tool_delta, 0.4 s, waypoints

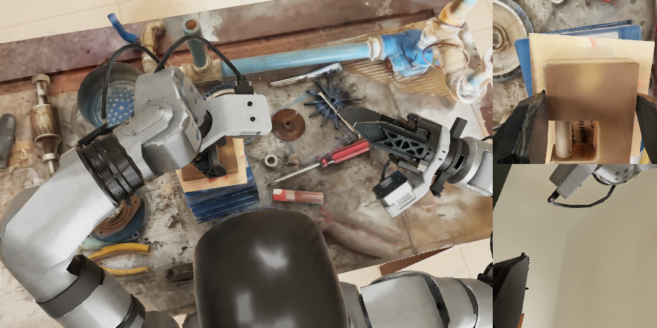R 125 509 236, -93 -23 28, 2 -81 -59, 79. L -40 611 233, 24 97 3, 17 -1 -99, 52. Camera 768, 0 94 34, 100 0 0

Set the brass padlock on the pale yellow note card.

R500500500500500500501 L500501501500500500517
